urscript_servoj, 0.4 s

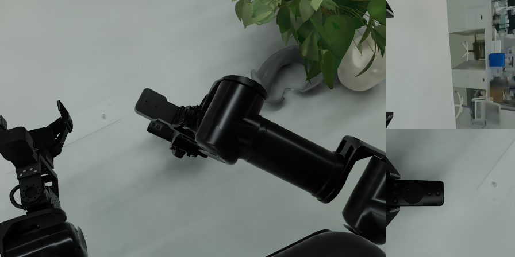R joints -19 -7 41 -88 -15 82 4, 402 -26 63, 20 19 -96, 65 -76 -1, 37. L joints 4 10 -5 -89 8 13 -4, 557 225 176, 94 -14 -31, -15 -99 0, 107. Camera 194 37 1089, 20 -9 -97, -40 -91 0
servoj([-0.3327, -0.1267, 0.7170, -1.5446, -0.2678, 1.4286, 0.0626]) # right
rq_move(168) # right
servoj([0.0684, 0.1795, -0.0806, -1.5472, 0.1470, 0.2193, -0.0744]) # left
rq_move(0) # left

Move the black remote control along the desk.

servoj([-0.3312, -0.1311, 0.7217, -1.5560, -0.2643, 1.4269, 0.0661]) # right
rq_move(255) # right
